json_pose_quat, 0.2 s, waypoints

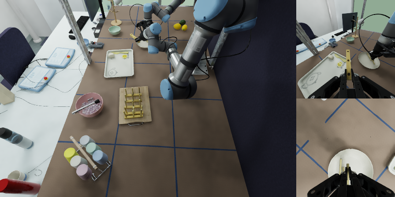R 424 -301 75, 0 4 -100, 76 65 2, 8. L 494 -23 247, 47 -58 -66, -77 -63 0, 18. Camera 357 1109 1015, 3 -57 -82, -100 -4 -1
{"right": {"position": [0.424, -0.301, 0.075], "rotation": [0.010, -0.415, -0.909, -0.017], "gripper": 0.008}, "left": {"position": [0.494, -0.023, 0.247], "rotation": [0.175, 0.824, -0.392, 0.370], "gripper": 0.018}}

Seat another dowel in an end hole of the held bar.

{"right": {"position": [0.444, -0.274, 0.147], "rotation": [0.081, -0.494, -0.856, -0.129], "gripper": 0.000}, "left": {"gripper": 0.000}}
